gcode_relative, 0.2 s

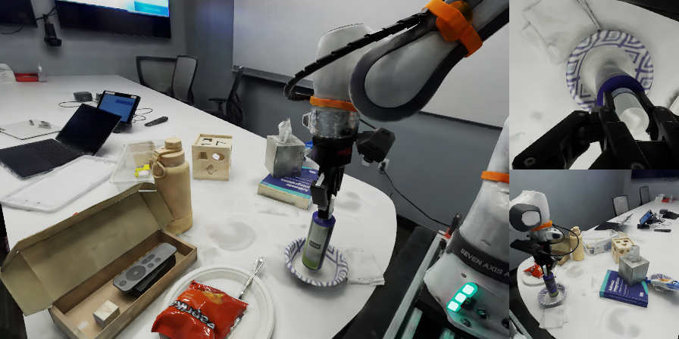R 266 127 179, -13 -2 -99, -19 98 1, 27. Camera 71 564 489, 62 -65 -45, -70 -72 7

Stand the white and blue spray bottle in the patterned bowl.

G91 G1 X-3.3 Y-1.5 Z-7.8 A-0.3 B0.4 C0.2 S0.0
